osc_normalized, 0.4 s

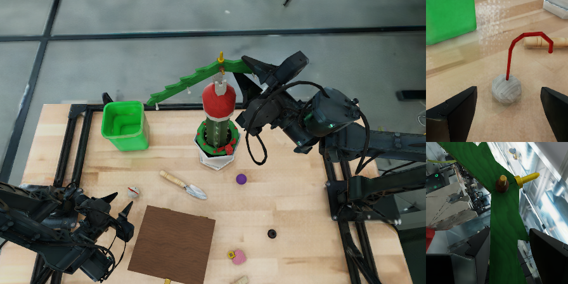R 193 -81 439, 74 65 18, 11 -38 92, 33. L 9 255 58, 74 -44 -50, -51 -86 0, 52. Camera -149 -7 843, 40 -2 -91, -3 -100 1

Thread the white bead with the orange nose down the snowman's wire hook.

[0.003, 0.010, -0.105, -0.006, -0.008, 0.001, 0.50, 0.105, -0.063, -0.125, 0.002, -0.016, -0.031, -0.33]
